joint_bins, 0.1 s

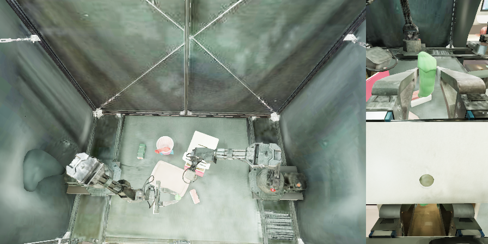R joints -12 20 11 1 58 -81, 85 -65 49, -1 0 -100, -35 -94 1, 29. L joints -29 10 55 -31 -68 13, -110 38 174, 0 -100 -2, -100 0 0, 26. Camera -221 -1 1237, 44 1 -90, 3 -100 0

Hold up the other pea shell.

128 128 127 128 129 128 62 128 128 128 128 128 128 64
